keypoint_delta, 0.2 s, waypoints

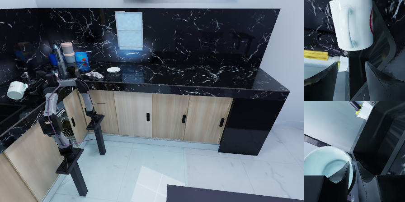R -1008 553 1068, -67 -18 -73, -41 90 16, 11. L -857 529 1000, -99 4 14, 8 97 24, 45. Camera 649, 0 52 85, 100 0 0

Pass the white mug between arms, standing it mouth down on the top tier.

R500500500496510502504491498 L481485482517512543499513520
